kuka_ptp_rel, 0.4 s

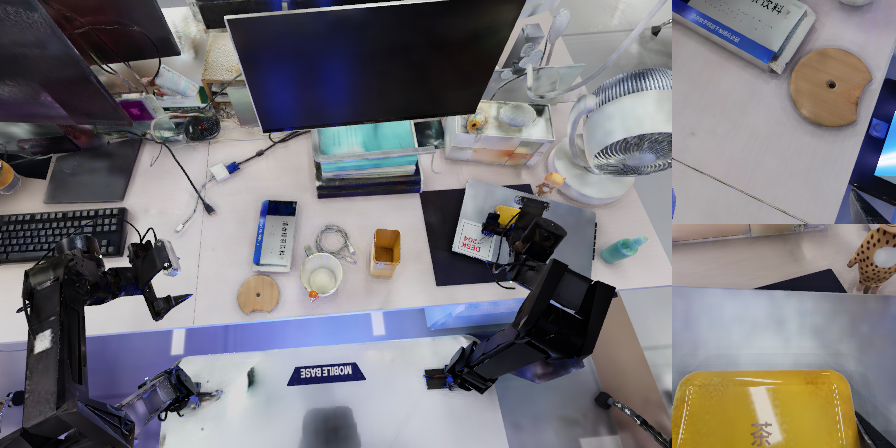R joints -35 98 36 29 -14 -8, 362 -507 34, 78 -26 -57, -32 -95 -1, 83. L joints 26 72 58 -73 38 90, 228 287 154, 27 -56 -78, -91 -42 -1, 87. Camera 3 -45 890, 40 -1 -91, -6 -100 -2

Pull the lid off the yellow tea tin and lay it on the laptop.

R: GRIP(68.2)
L: PTP_REL {A1 3.26, A2 3.59, A3 3.17, A4 -3.34, A5 -0.91, A6 6.15}
L: GRIP(87.4)
